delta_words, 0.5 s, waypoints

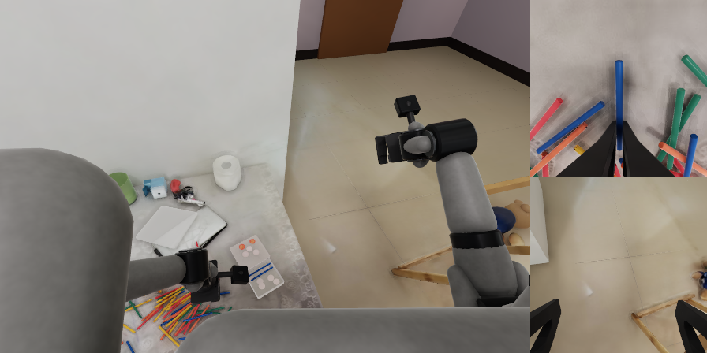R 346 426 526, 15 66 74, 97 -23 1, 89. L -145 737 270, 0 100 -1, 16 -1 -99, 5. Base. Camera 749, 1 71 70, 100 -1 0

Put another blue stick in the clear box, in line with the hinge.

R right 0 L right 6 up 14 away 5 tipaway 1 close 1 B500500500
